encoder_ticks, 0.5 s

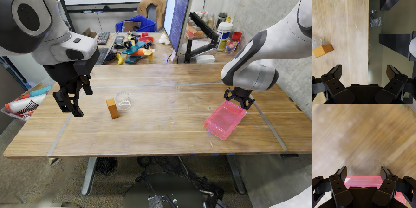R joints -4 28 -9 -125 9 152 -19, 541 -388 24, 0 0 -100, -73 -68 0, 65. L joints -1 -41 0 -154 -1 112 46, 328 246 302, 0 -2 -100, -100 2 0, 85. Camera 16 29 617, 69 0 -72, -2 -100 -2
1997,2365,1942,630,2155,3774,1834,65,2041,1582,2052,300,2041,3327,2571,85

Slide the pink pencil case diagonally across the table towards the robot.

2058,2277,1936,482,2147,3838,1897,65,2041,1582,2052,300,2041,3327,2571,85
